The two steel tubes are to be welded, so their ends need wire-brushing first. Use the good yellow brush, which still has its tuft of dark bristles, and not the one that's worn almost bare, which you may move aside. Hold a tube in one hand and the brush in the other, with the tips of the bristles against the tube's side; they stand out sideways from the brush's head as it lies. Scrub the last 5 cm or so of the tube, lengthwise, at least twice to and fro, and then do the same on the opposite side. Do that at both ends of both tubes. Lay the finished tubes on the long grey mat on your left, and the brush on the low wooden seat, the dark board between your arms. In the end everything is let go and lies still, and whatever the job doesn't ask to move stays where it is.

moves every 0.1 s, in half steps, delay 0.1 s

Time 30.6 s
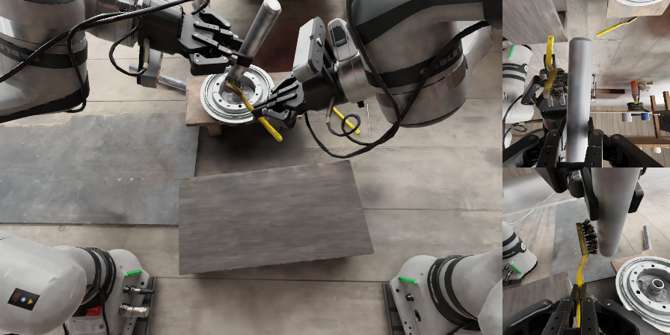C567 R496619331418557507519516597008e602521239 L495593342591542497503500600029e399522239

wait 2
R516494486
R529488471
R546456465
R551428471500500502493
R546414487
R539424494498498502493
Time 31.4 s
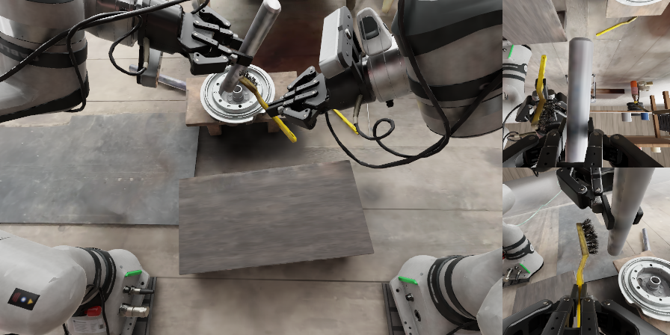C567 R506606324417555508520516597008e610524227 L495593342591542498503500600029e399522239

R517446512
R503458524
R496478524
R496486518
R501494512
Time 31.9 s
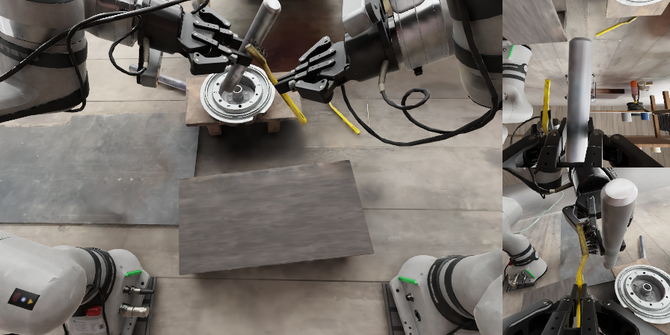C567 R507596328417555507519516597008e613526222 L495593342591542498503500600029e399522239

R501498512
R507490509
R512480505
R520460502
R526450501
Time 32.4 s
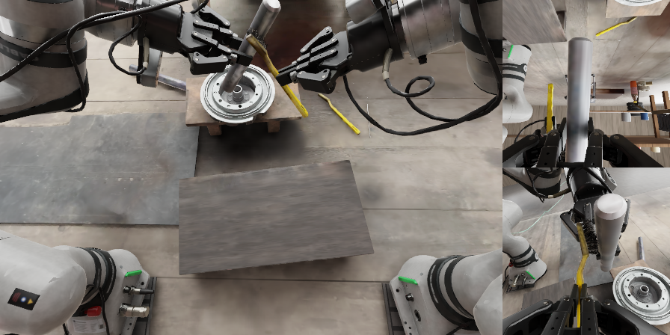C567 R509592330417555507519516597008e613526222 L495593343591542498502500600029e399522239

R524458502
R520472504
R504502504
R495516506
R485538505
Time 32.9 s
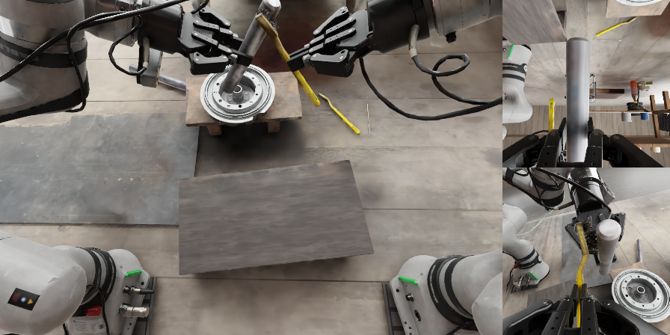C567 R512586330417555506519517597008e614527219 L495593342591542498503500600029e399522239

R477550506
R479544504
R485532505
R500502504
R508484503
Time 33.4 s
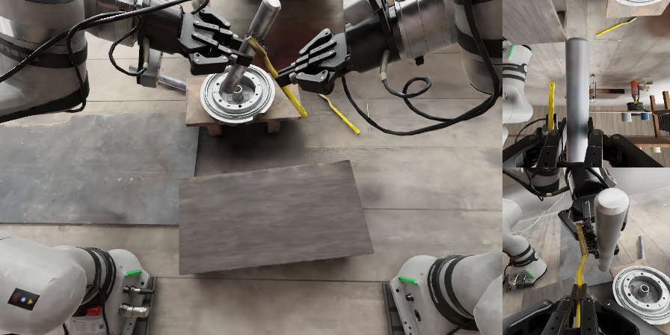C567 R507595330417555506519517597008e612525223 L495593342591542498503500600029e399522239

R520460502
R528448501
R526456503
R518470502
R504502502
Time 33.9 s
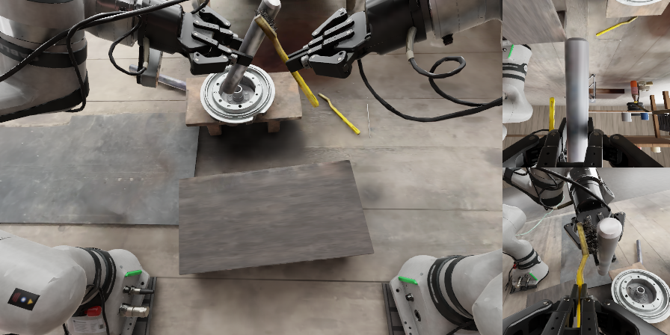C567 R512586330417555507519516597008e614527219 L495593342591542498503500600029e399522239

R496518504
R483540504
R475550505
R479544504
R487530505
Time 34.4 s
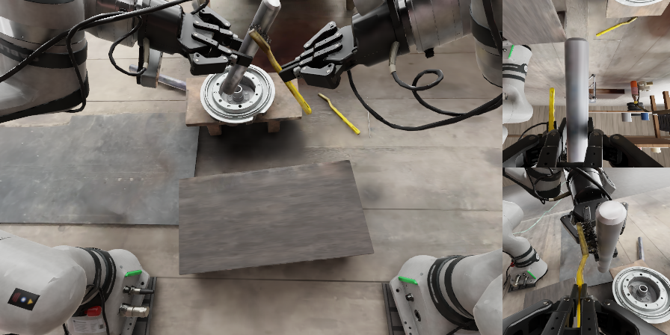C567 R508593330417556506519517597008e613526222 L495593342591542498503500600029e399522239

R500500504
R508484503
R518460502
R528448503
R526456503
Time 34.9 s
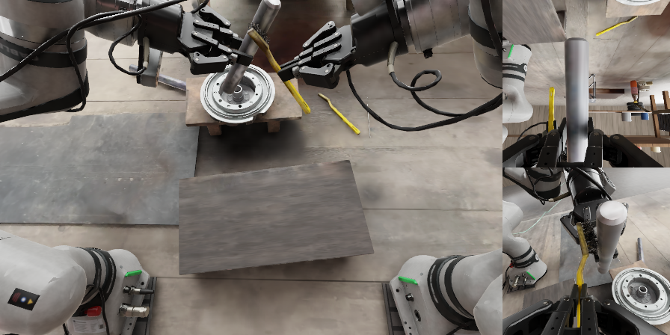C567 R509590330417555507519516597008e613526222 L495593342591542498503500600029e399522239

R518472504
R504502502
R496518504
R485540505
R477550506
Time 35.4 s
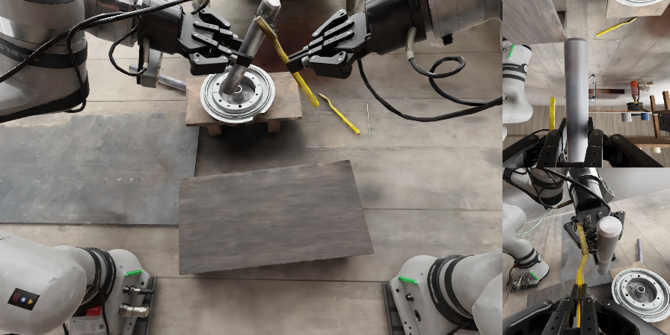C567 R511589330417555506519517597008e614527220 L495593342591542498503500600029e399522239

R479544504
R485530505
R494512497
R497506492
R499500486
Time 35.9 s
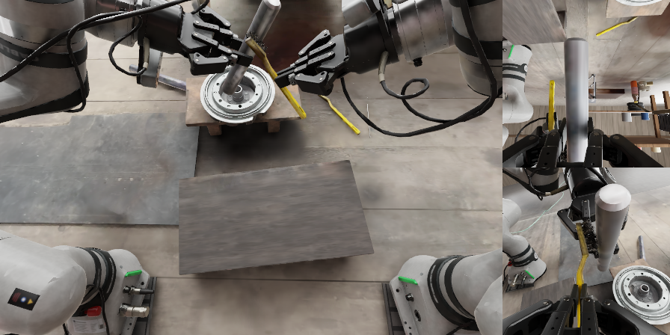C567 R507596330417555506519517597008e613525224 L495593342591542498503500600029e399522239

R499500486
R501502492
hold
hold
hold
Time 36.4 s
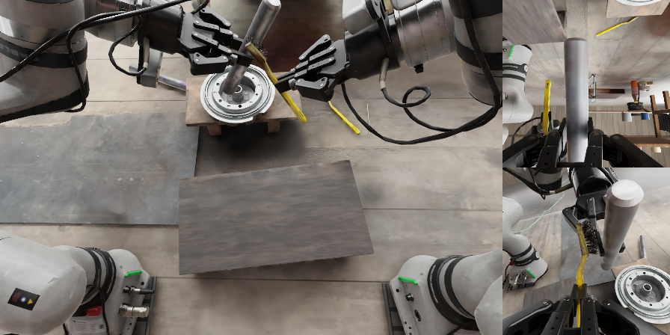C567 R507596328417555507519517597008e614526221 L495593342591542498503500600029e399522239

hold
R517500494 L481510504500500504490
R532500485 L465518506501500508490
R553500475 L434532511500502516490
R559498470 L421538510500502520490
R547500477 L396552515499500526490
R532500483 L384560516501500528490
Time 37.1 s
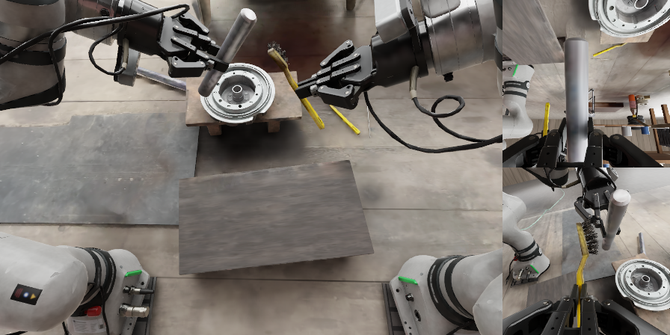C567 R518596323417555507519516597008e618530214 L479602346583556498502499600029e400522239

R513502493 L376564515501502530490
R506502497 L378560517499502530490
L379562520499502530490
L379562522499502530490
L379562520501502530490
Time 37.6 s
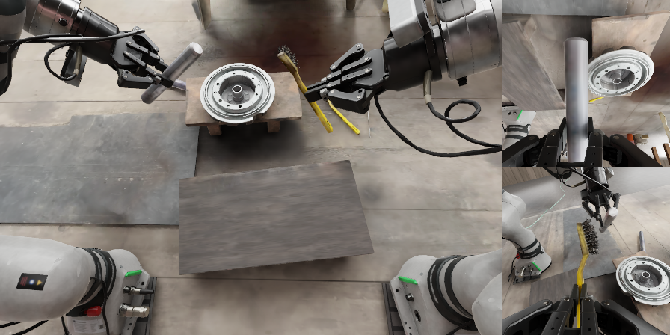C567 R519596322417555507519517597008e619532211 L449617350566575498503500600029e401521241

L379562522501502530490
L381566520501500530490
L381570522501500530490
L387578518501502530490
L392584517499502530490
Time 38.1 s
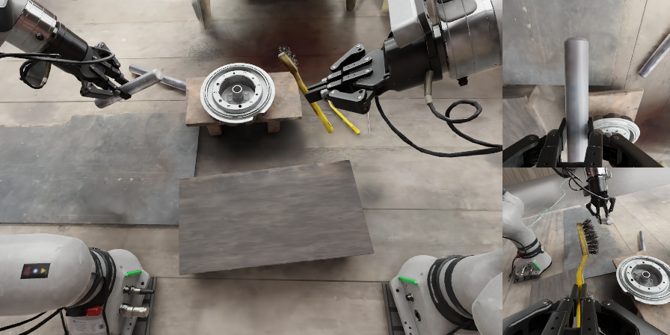C567 R519596322417555507519517597008e619532210 L418634356543590500502499600029e401521250

L404598518501502530490
Re488498495 L410606517501500530490
Re488498495 L431620511501500532490
L441626508501500532490
L467618507501502528490
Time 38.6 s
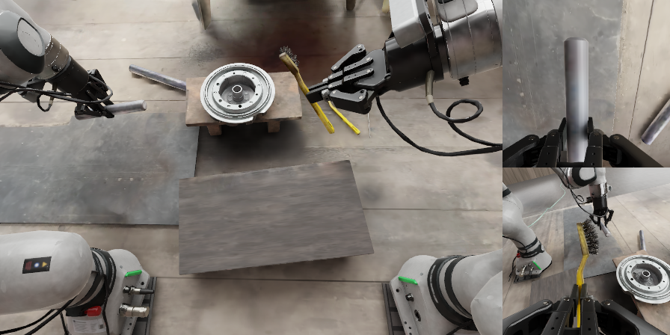C567 R520596322417556507519517597008e618532210 L395661360516599500503500600029e400522268

L479606504500500522490
L492580503500500516490
L496566502501500512490
L498548500501500506490
L498540498
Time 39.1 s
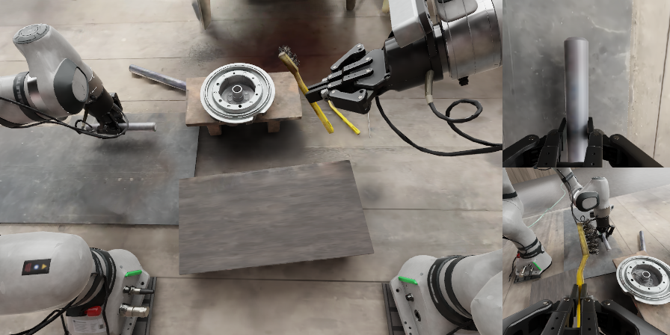C567 R520596322417555507519517597008e618532210 L392683361501600500503499600029e400528287

L498526498
L498518498
L498510500
L500508500
L500506500498502500517
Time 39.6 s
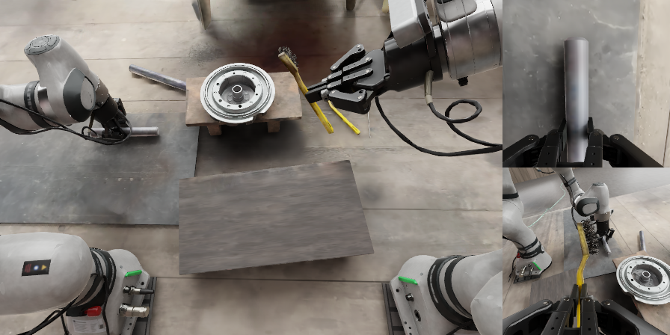C567 R519596322417555507519517597008e618532210 L391688360500600501503499600029e399530292

L500506500498502500517
L500504498498500500517
Re490498497 L500504498500500500511
Re490500497 L500504496
L500504496
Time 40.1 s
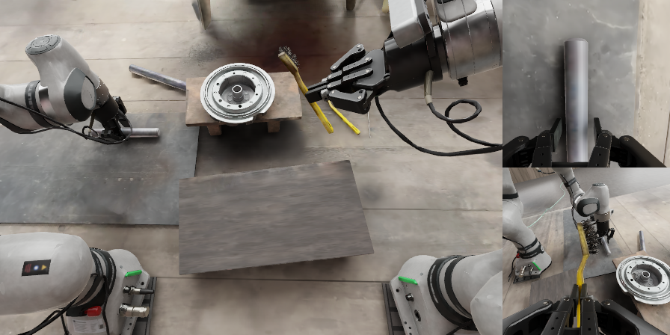C567 R520596322417556507519517597008e617532210 L391689361500600501503499600046e399531293

hold
hold
hold
L500480500500500500510
L500460500500500500510
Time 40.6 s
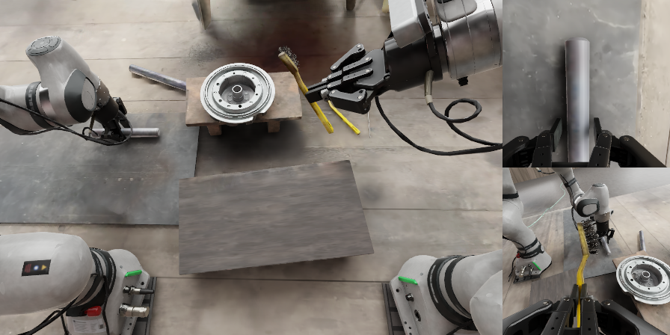C567 R520596322417555507519517597008e617532209 L391689361500600501503499600047e399530292

L500424500498500500508
L500406500
L513394530498504500500
L524392555500508500500
L540428595498514502500
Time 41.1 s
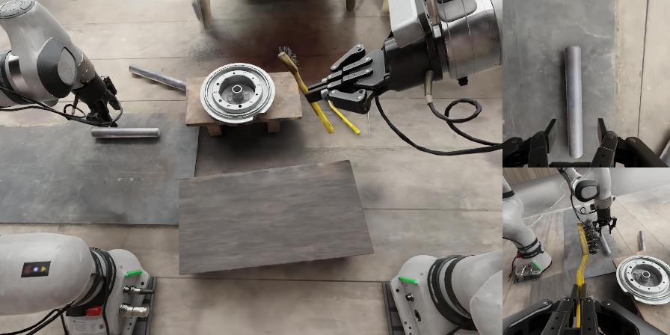C567 R519596322417555507519517597008e617532209 L393668365501600501506499600056e401525279

L547464611498516502500
L551500626498520502500
L551508628498524500500
L543504613498526500500
L538502602498526500500
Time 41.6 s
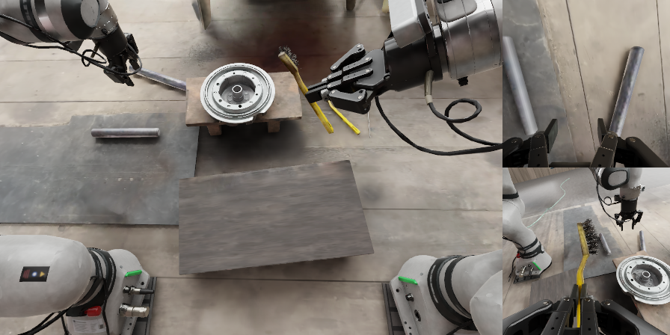C567 R519596322417555507519517597008e617532209 L406662395501600501524499597056e403531293

L528502579498522502500
L523500567498518502500
L516500544500512502500
L509500533500508500500
L501500512
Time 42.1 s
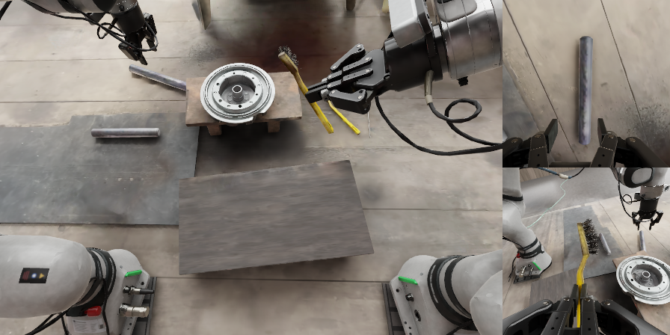C567 R519596322417555507519517597008e617532209 L414663413500600501540499591056e405540307

L498498504
L498498498
L498498498
L498498498
L498498498
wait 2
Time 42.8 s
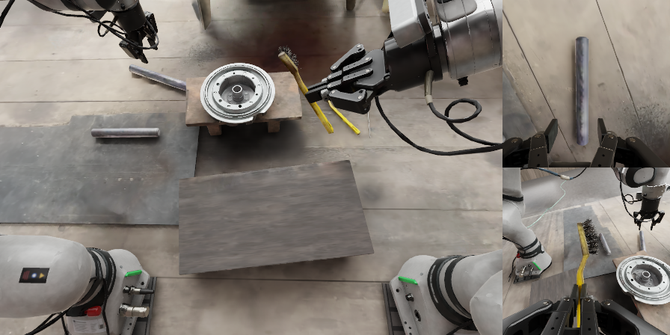C567 R519596322417555507519517597008e617532209 L414663414500600500541500591056e405542308

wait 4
L496516502500500500487
L494530503500500500487
L491558509500500500490
L491574513
L490580515
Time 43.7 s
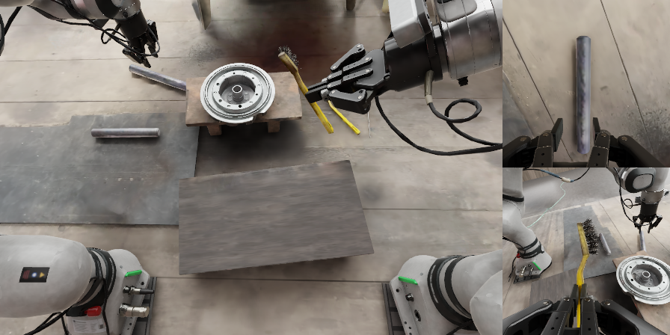C567 R519596322417555507519517597008e617532209 L413670414500600500541500591043e405544311

L493578513
L495564510
L497554508
L497538506
L500530504
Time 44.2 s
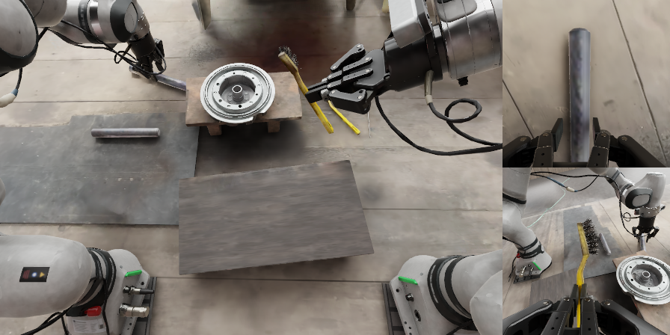C567 R520596322417555507519517597008e617532209 L411687415501600500541500591043e405553319

L500520504
L499514506
L497508506
L498506504
L498504502
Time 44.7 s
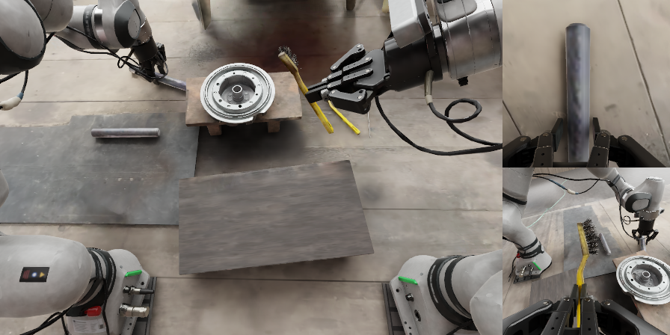C567 R520596322417555507519517597008e617532209 L411691416501600500541500591043e405555320

L500504504
L500504504
L500504504
L500502504
hold
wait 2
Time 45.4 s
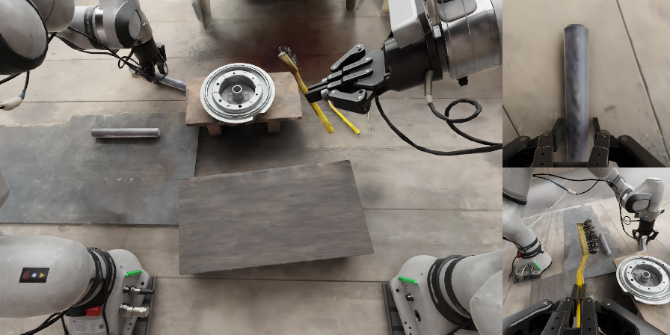C567 R520596322417555507519517597008e617532209 L411692416500600500541500591043e405556320

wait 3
L500500498500502500460
L500500498500502500460
L500500500500500500460
L500500500500500500469
L500500500500500500471
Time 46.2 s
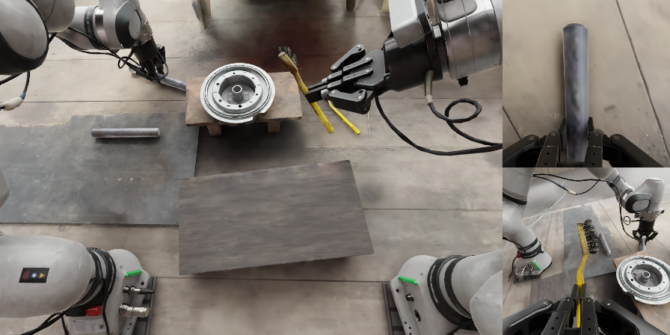C567 R520596322417555507519517597008e617532209 L411692416500600500542500591029e405555320

L500500500500500500471
L500500500500500500471
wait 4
L498480500
L496462502
L492426501
L490408499
L490384499500510496490
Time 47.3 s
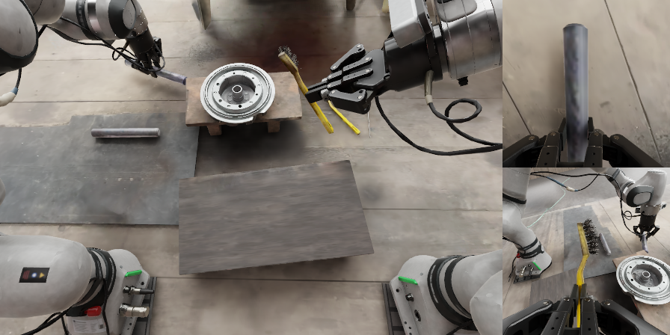C567 R520596322417555507519517597008e617532209 L410682417500600500542500591029e404551317

L490372499501520492490
L499364490500534484490
L508366483500544480490
L528374467505554474490
L539380456507562473490
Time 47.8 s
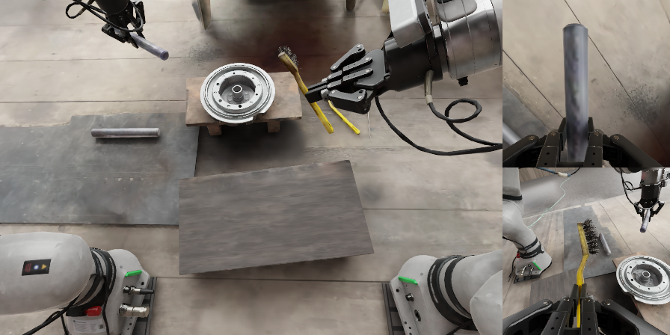C567 R520596322417555507519517597008e617532209 L410648416512599500566492575029e401538303

L555394433511564471490
L564406426515564471490
L577424416519562470490
L582434410521562470490
L582440408525560470490
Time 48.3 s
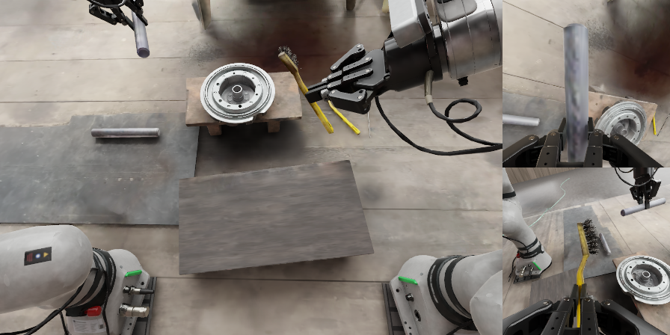C567 R520596322417555507519517597008e616532209 L429621396539592498591462517029e402526281

L582442408529558471490
Re488500497 L584442408533556471490
Re488500495 L584442408533554471490
L584442408537552472490
L584442410539552470490
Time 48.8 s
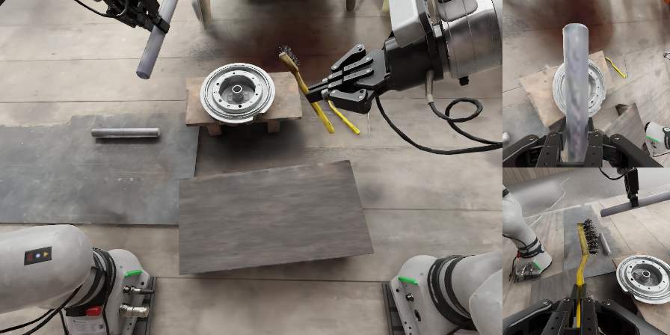C567 R520596322417556507519517597008e616532209 L449607375558581498575445463029e407521260

L582442408543548470490
L584442408544546468490
R496494504 L588446411547544469490
R493486507 L591452413549542471490
R489470513 L593474433551538471490
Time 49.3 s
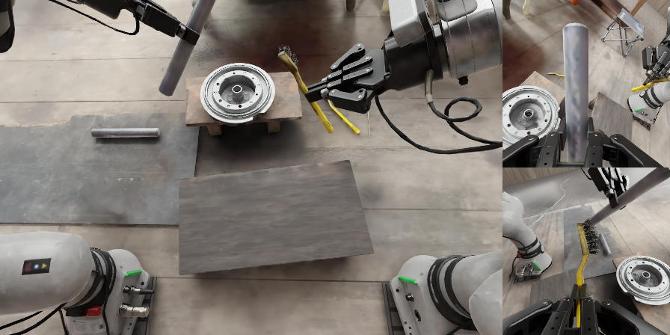C567 R519595323417555507519516597008e615532209 L474591350579562497528460413029e408522238

R484464514 L592492451553536469490
R484460514 L579514478547530473490
R484460516 L565520493541522476490
R486466515 L546516501530514483490
R489472511 L532514499521510488490
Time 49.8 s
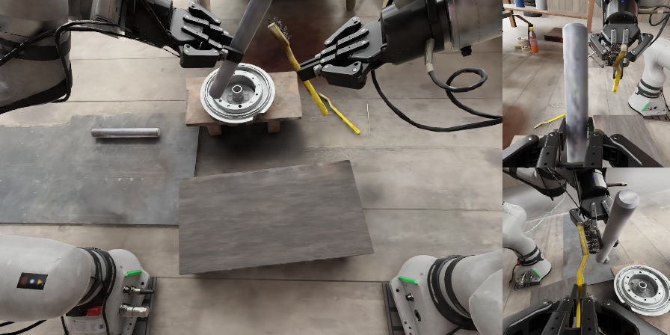C567 R515585327417555507519516597008e614530212 L494593343590544497499495400029e405523234

R493484505 L514504501511506495490
R498486504 L506498503
R500494502
hold
hold
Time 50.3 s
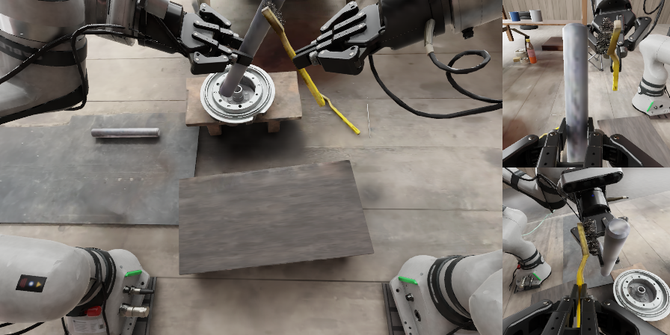C567 R514582328417555507519516597008e613529213 L495593343591542497496500400029e405522236

hold
hold
hold
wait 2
R503498508502500502493
R506498517502502504493
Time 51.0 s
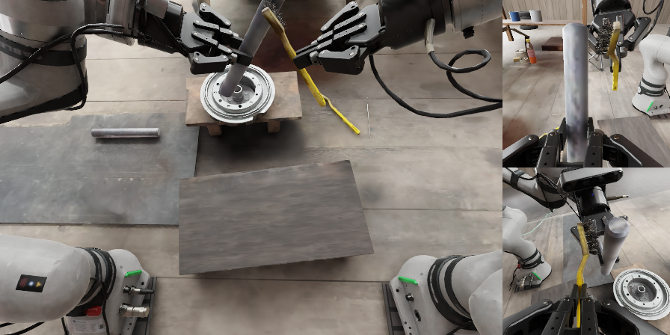C567 R514582328417555507519516597008e612529213 L495593343591542496496500400029e405522237

R504498521
R498500518
R491508509
R489518505
R481538504 L502502496
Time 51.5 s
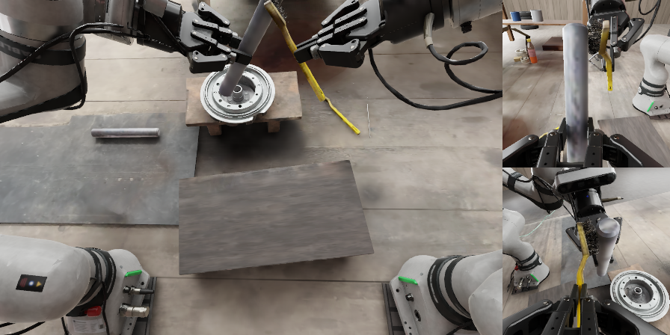C567 R514583331416554507519517597008e612528216 L495593344591542497496500400029e405522237

R475550505
R477546506
R485532507
R500500504
R508484505
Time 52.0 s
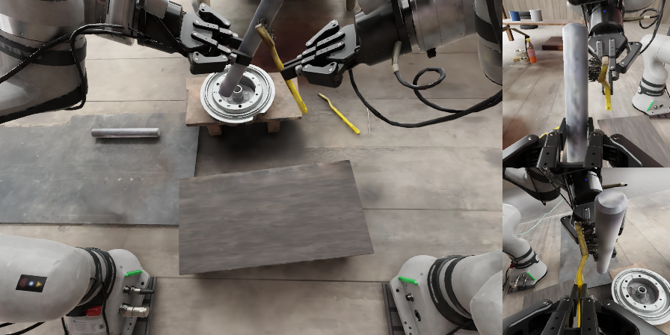C567 R510592331416554507519517597008e610526220 L495593343591542497496500400029e405522237

R520460504
R526446505
R524454504
R516470504
R504498504
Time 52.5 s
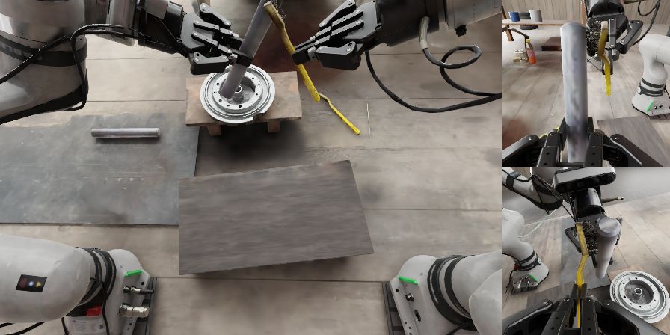C567 R514583331416554507519516597008e612528216 L495593343591542496496500400029e405522237

R496514504
R485538505
R475552505
R477544506
R483530504
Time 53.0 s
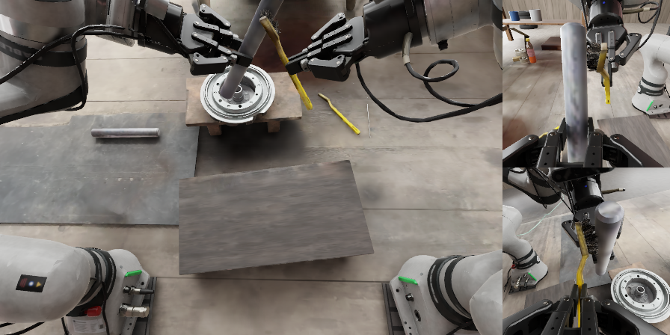C567 R511590331416554507519517597008e611527218 L495594343590542496496500400029e405522237

R500502504
R508484505
R520460504
R526448503
R524454502 L498504498
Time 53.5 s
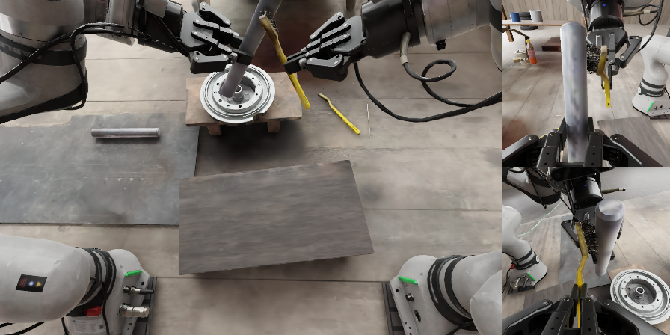C567 R512587331416554507519516597008e611527219 L495593343591542497496500400029e405522236

R516470504
R502498504
R494516503
R483538504
R476552503
